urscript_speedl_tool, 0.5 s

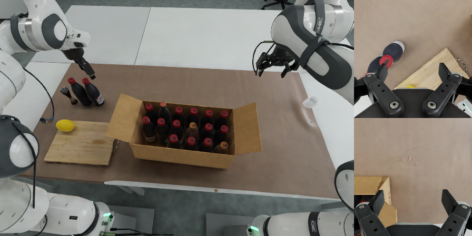R 383 539 532, 1 100 0, 99 -1 -11, 88. L -425 597 613, 3 100 3, 70 0 -71, 88. Camera 871, -1 85 52, 100 1 0

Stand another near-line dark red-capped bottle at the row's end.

speedl(in_tool([0.000, 0.000, 0.000, 0.00, 0.00, 0.00]), a=5) # right
rq_move(0) # right
speedl(in_tool([0.019, 0.111, -0.014, 0.00, -0.01, 0.01]), a=5) # left
rq_move(0) # left
